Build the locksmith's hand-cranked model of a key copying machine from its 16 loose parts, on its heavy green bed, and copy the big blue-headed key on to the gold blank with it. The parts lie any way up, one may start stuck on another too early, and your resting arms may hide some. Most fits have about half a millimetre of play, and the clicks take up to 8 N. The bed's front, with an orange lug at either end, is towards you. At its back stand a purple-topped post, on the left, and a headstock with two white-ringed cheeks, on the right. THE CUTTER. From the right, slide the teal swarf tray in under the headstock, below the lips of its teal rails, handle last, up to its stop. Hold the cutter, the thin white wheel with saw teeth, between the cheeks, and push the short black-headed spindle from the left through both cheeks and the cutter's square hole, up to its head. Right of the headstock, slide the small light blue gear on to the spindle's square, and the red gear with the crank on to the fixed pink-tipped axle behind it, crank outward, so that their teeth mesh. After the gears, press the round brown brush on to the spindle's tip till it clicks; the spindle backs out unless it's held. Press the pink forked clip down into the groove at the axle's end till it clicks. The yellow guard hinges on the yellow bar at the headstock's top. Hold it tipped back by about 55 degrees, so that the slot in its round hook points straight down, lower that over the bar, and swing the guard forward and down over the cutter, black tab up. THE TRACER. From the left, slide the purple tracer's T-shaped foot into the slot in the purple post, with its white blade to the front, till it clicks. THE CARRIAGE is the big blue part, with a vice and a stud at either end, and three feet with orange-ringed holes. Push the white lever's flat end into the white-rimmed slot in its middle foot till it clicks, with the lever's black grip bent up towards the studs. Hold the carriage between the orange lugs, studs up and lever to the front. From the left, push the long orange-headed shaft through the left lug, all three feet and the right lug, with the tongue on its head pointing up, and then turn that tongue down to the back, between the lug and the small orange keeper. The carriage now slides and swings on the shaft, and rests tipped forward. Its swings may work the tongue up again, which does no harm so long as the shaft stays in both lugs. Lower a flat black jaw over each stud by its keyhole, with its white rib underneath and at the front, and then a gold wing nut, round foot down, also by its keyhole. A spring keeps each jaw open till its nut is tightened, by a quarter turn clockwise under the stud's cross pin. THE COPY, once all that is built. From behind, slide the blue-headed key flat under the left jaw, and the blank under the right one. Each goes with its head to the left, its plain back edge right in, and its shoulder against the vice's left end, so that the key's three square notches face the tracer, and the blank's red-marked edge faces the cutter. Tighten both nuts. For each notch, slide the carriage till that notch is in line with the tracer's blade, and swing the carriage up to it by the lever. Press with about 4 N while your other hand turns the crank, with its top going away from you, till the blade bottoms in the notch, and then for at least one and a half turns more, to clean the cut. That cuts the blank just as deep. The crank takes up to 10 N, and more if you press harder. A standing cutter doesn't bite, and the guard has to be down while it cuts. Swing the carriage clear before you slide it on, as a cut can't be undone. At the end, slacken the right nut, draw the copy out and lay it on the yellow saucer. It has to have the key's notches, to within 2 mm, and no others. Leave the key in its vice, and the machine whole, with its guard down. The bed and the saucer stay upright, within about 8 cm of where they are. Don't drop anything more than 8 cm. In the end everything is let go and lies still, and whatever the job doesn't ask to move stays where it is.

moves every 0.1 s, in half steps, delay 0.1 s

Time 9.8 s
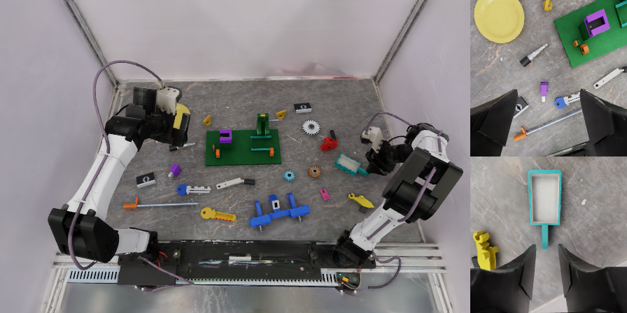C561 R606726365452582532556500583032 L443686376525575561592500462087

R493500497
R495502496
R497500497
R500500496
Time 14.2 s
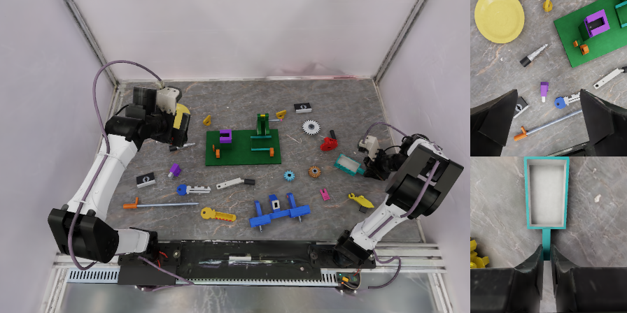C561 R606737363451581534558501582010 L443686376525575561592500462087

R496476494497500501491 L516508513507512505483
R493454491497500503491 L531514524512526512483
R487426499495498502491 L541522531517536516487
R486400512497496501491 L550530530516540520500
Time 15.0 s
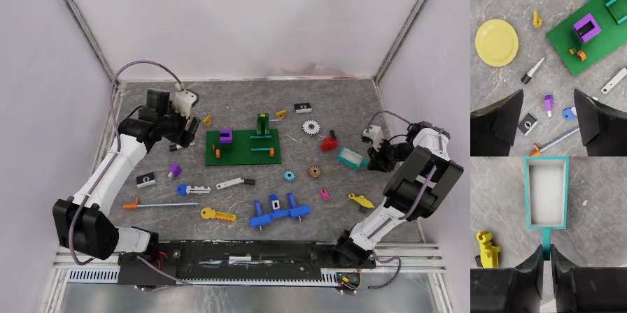C561 R605724365450582530555503583010 L451689380532571563582513444070

R466422529503486503491 L533524520510524513500
R455444535500482504491 L534528517510524513500
R443466541498478506491 L537528516510526513500
R433470561498472504491 L543530516513530514500
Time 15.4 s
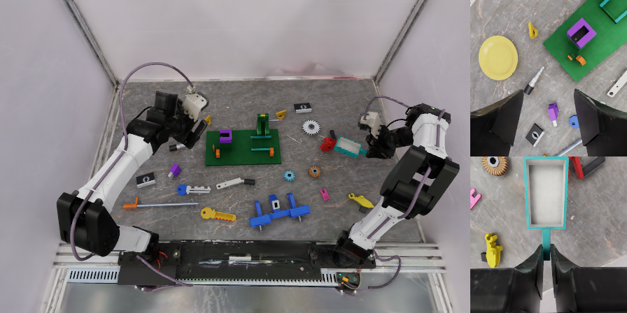C561 R600713371449582527548501588010 L456691382535569563574521436070

R445478553500476504491 L535528515510524513500
R444484546500478504492 L536528513510524513500
R441490542500478504492 L538526514510526513500
R429490555501474503492 L545528512512530514500
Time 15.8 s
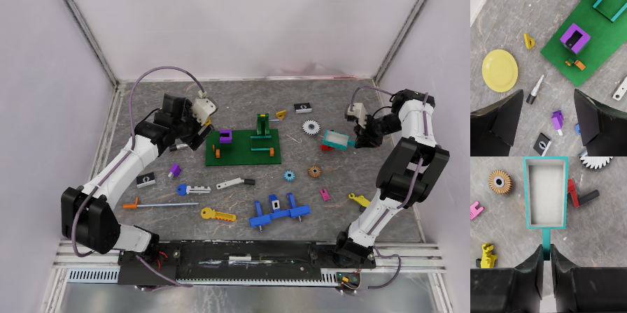C561 R592712379445582519536503593010 L461693384539567563565528429070

R438490550503478503492 L537528509510524513500
R433492545503478503491 L538530507510524513500
R433494539503478503492 L541528506512526512500
R424494546503476503492 L547530507514528513500
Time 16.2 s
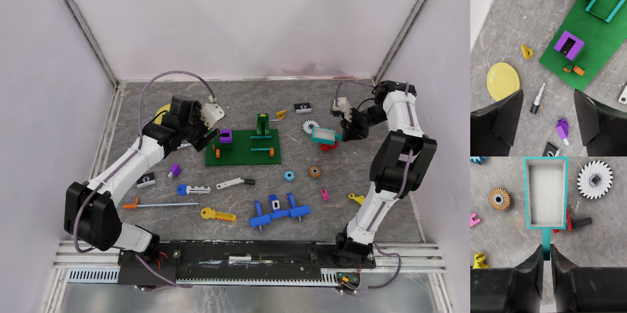C561 R582712386443582512524503597010 L466695384543566562555535424070

R433494539503480503491 L538528507511524511500
R433510535503480503492 L541526506511524511500
R437524530503482503491 L543524507512526512500
R432536536503480503492 L549528503514530513500
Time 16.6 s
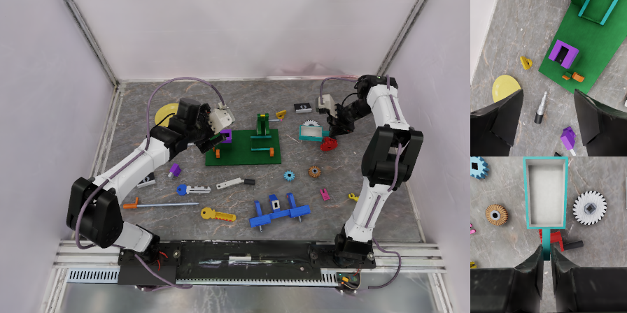C561 R572714391442582505513503599010 L471697385546564561545542422070

R447528538506484502492 L541530500511524511500
R447536538510484502491 L544530499512526512500
R453544534512488503492 L550528500514528513500
R456548531512490503491 L553528499516530513500
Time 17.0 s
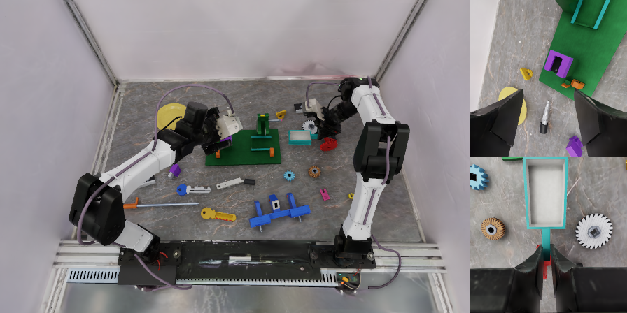C561 R564721393442581498504505600010 L477700385550562560534549420070

R453558524507492503491 L561534493520536515500
R448556519506492502491 L567536491523538516500
R449544518507496503492 L575536486525542517500
R454534517507498503492 L581536484528544516500
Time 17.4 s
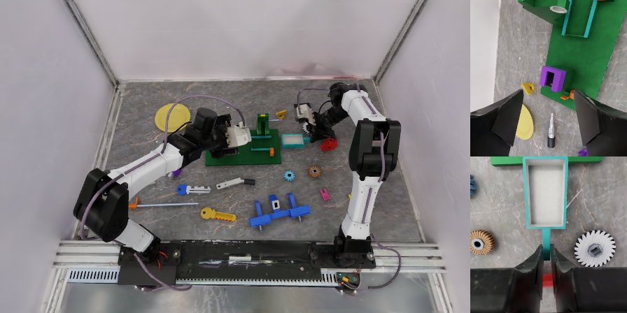C561 R558730394442581496500505600010 L485703383556561557518558421070

R469520517507500503491 L578534481530544517500
R481508520507500503491 L577532478532544516500
R489502517507500503491 L574530475532544516500
R492502514 L569528475531542513500
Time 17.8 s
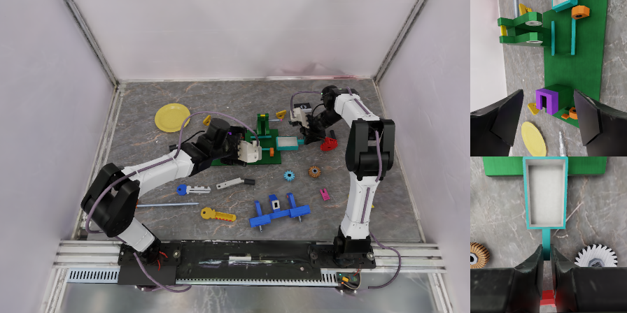C561 R554733395442582497500503600010 L495708379562558552497569427070

R491502511 L554522480524532510500
R492500509 L546520483520528509500
R492500508 L542516483517524507500
R491500505 L538520481515522506500
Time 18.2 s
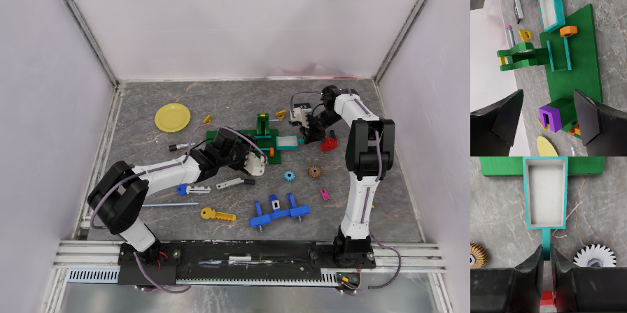C561 R554733395442582498500502600010 L502710376567555549484576437070

R492500503 L533524479512520507500
R493498501 L524524484508516506500
R495498502 L521522487507514505500
R497496501 L519520486505512504500
